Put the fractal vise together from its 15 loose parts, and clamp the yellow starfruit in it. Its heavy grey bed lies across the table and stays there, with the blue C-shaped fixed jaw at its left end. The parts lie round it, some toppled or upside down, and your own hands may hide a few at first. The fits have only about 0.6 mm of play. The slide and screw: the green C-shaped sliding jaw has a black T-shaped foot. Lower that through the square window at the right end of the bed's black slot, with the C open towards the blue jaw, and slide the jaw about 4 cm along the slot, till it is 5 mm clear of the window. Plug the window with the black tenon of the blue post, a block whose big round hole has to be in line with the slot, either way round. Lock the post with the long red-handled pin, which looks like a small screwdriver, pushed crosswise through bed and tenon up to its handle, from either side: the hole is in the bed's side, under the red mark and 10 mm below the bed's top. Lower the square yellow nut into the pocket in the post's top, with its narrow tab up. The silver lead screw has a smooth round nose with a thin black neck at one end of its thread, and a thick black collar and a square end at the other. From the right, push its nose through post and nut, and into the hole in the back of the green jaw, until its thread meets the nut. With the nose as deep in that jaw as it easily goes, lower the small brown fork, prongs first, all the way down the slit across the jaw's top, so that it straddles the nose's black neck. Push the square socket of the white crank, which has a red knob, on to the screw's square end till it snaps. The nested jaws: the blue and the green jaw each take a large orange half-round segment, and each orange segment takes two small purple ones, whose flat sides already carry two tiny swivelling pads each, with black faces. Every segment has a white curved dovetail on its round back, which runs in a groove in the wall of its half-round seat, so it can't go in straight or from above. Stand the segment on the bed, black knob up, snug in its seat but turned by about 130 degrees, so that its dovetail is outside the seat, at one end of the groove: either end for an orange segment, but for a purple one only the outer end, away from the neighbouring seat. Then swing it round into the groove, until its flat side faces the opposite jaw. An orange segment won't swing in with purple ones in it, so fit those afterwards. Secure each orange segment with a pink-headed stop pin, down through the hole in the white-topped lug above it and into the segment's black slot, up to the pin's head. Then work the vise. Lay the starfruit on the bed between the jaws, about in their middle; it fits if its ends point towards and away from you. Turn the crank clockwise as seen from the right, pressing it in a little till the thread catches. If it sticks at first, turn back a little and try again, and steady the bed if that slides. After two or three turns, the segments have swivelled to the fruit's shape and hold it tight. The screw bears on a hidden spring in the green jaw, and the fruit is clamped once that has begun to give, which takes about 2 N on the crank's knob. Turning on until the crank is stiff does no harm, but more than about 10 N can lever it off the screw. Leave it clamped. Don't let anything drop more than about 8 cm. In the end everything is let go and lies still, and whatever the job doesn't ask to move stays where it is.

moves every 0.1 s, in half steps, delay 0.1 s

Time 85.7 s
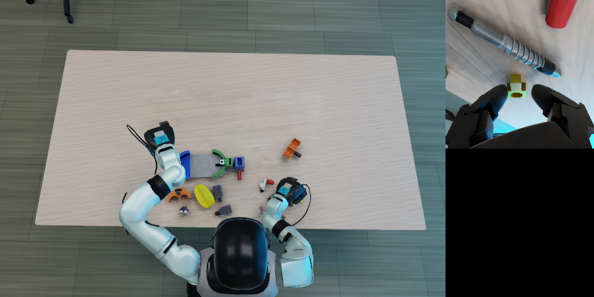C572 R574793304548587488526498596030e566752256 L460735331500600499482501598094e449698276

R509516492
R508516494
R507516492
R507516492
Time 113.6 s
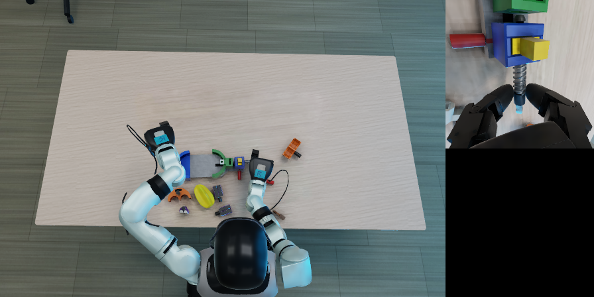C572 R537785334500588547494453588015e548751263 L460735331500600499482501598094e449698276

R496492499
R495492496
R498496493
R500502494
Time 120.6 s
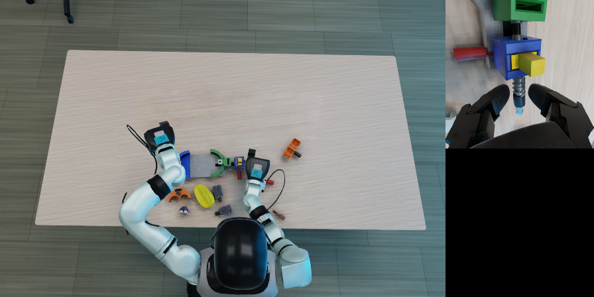C572 R533785334498588547494453588024e547750263 L460735331500600499482501598094e449698276

R507458482500500500505
R520452489496494517505
R535450499488490535505
R555478513477484560474
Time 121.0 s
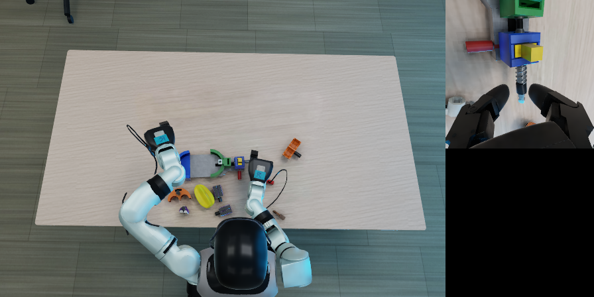C572 R537779332491590543495457590025e553752260 L460735331500600499482501598094e449698276

R567506523469482576474
R558542521471484567483
R539562516481490552500
R522560506489496531500
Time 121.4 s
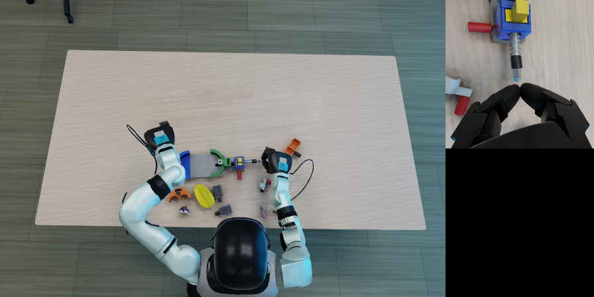C572 R546783335459587527497469595000e563750263 L460735331500600499482501598094e449698276

R517548499494502516500
R511522499499504507500
R511506502499506504500
R507498504
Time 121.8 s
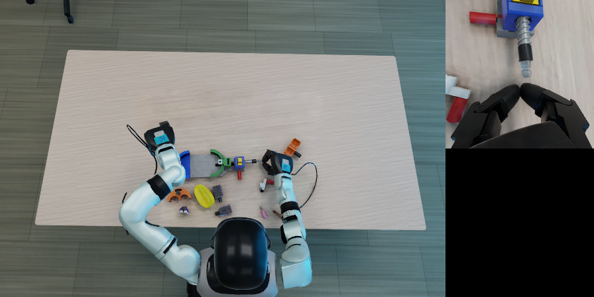C572 R547790335451584522498473596000e563748267 L460735331500600499482501598094e449698276

R506494505
R506494505
R506494505
R505494504
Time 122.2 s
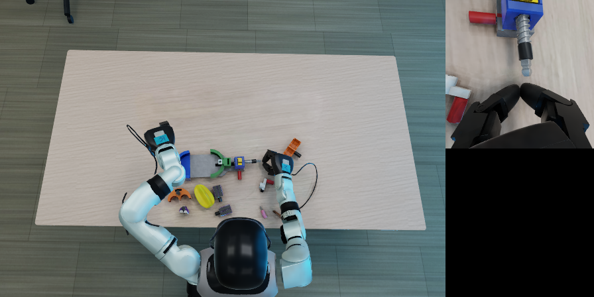C572 R548790335451584523500474596000e563748267 L460735331500600499482501598094e449698276

R503496503
R503498503
hold
hold
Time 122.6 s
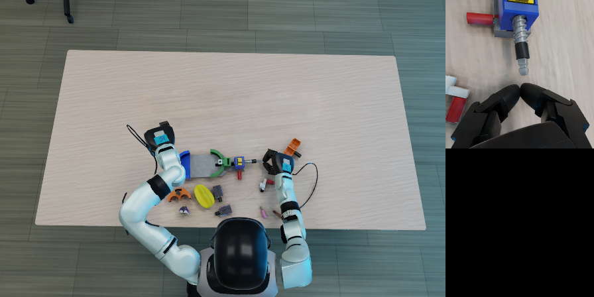C572 R548790335450583524500473596000e563748267 L460735331500600499482501598094e449698276

hold
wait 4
R497498500
R493498499
R487496500
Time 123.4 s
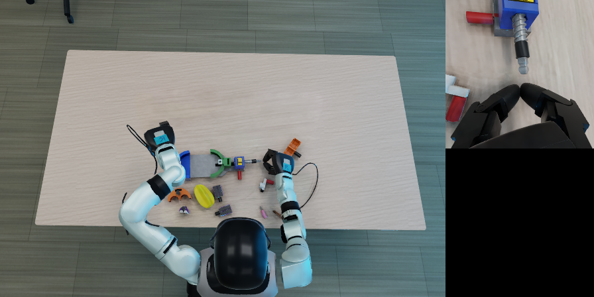C572 R548790335450584524501473596000e563748267 L460735331500600499482501598094e449698276

R481496497
R480496496
R480496496
R483496496
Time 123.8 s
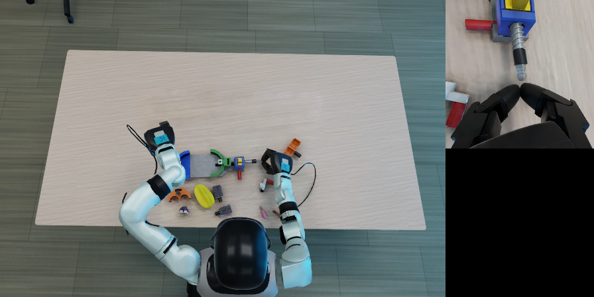C572 R546789335450583524502473596000e562748266 L460735331500600499482501598094e449698276

R485498495
R490500496
R490500496
R491502498
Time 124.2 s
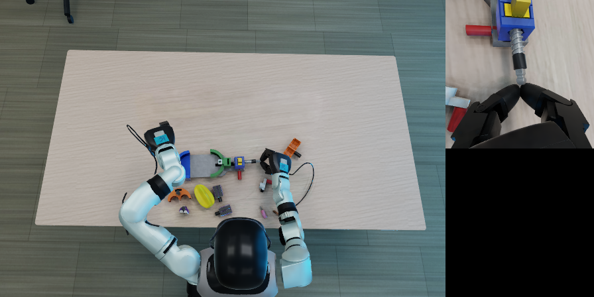C572 R545788335450583525502473596000e562749266 L460735331500600499482501598094e449698276

R491502498
R491502498
R491500498
R496500499
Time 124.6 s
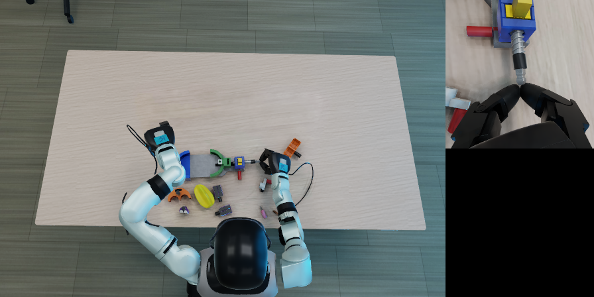C572 R544788335450583524502473596000e562749266 L460735331500600499482501598094e449698276

hold
hold
hold
L510514501498502499460
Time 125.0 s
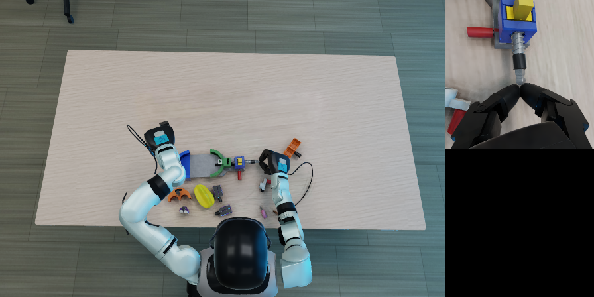C572 R544788335450583524501473596000e562749266 L460735331500600499482501598094e449698277

L520528501497502495460
L547562504492506488460
L568584504489508482460
L585602505487508478460
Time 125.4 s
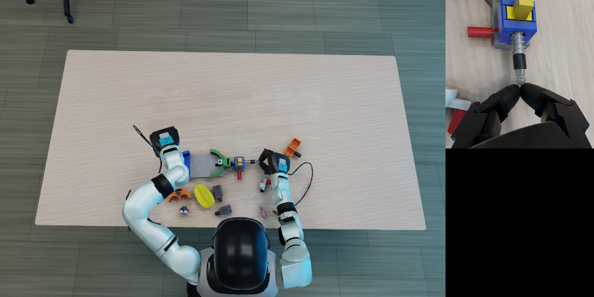C572 R544788335450583524501473596000e562749266 L465743331503600495486506599054e451702279

L584604507488506477460
L587606506487506475466
L583602508488506477479
L570588510490506481492
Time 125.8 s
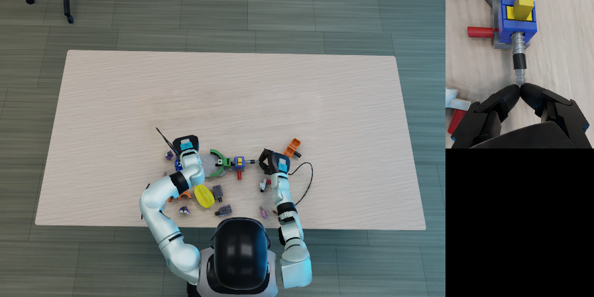C572 R544788335450583524501473596000e562749266 L482763331515598484493517598005e459715286

L563578510490506484500
L542560510495502488500
L536552507495504490500
L522540508
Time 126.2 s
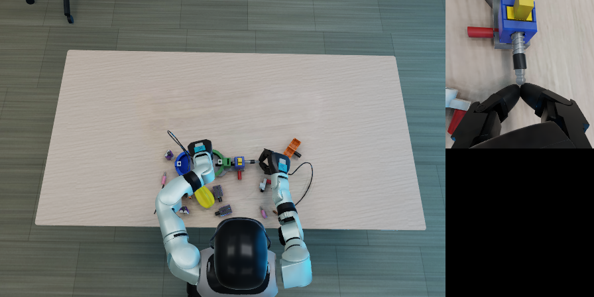C572 R544788335450583524501473596000e562749266 L494779332525594477499524597000e468725288

L519536506
L509528502
L503520503
L500510503
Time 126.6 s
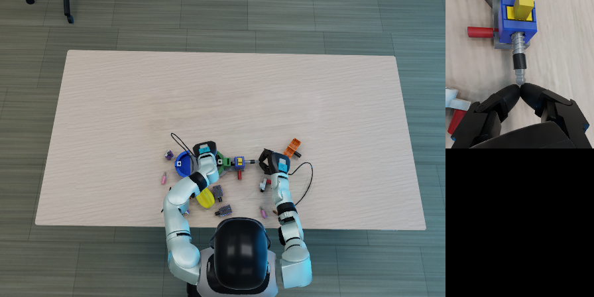C572 R544788335450583524501473596000e562749266 L497784332526594476499525597000e472729288

L500506500
hold
hold
hold
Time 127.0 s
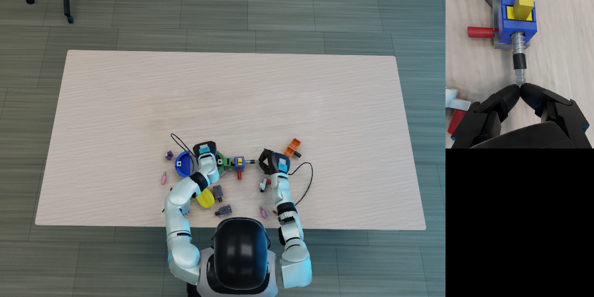C572 R544788335450583524501473596000e562749266 L497784332526594477499524597000e473729288

L501502498
L506502500
L511500499
L513500500
L517498502
